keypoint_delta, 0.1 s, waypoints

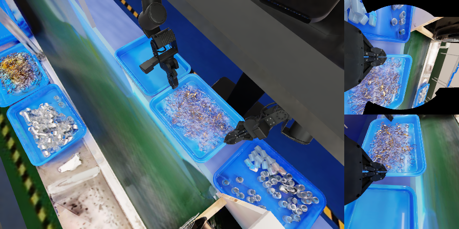R 7 796 497, 20 94 -28, -58 34 74, 3. L 237 787 213, -63 74 -24, -59 -26 76, 3. Camera 866, 0 92 39, 100 0 0

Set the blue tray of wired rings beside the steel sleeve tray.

R528518509496503506502499500 L527519508503502504497501511
